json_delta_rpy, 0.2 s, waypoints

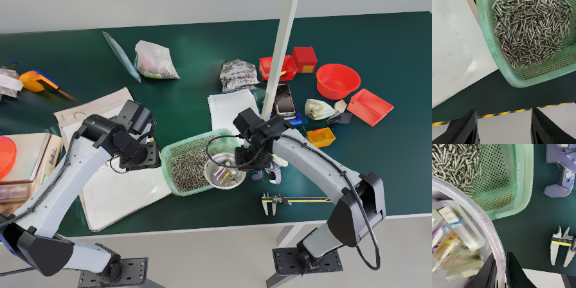R 258 -128 165, 13 20 -97, 3 -98 -20, 9. L 253 158 236, 22 -17 -96, -4 -99 16, 45. Camera -134 -27 882, 57 -2 -82, -6 -100 -2

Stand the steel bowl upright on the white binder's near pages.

{"right": {"position": {"x": 8.0, "y": 38.7, "z": 14.9}, "rotation": {"roll": 1.2, "pitch": -1.9, "yaw": -1.6}, "grip": 0.00}, "left": {"position": {"x": 0.6, "y": -19.2, "z": -2.9}, "rotation": {"roll": -1.7, "pitch": 1.0, "yaw": 0.0}, "grip": 0.37}}
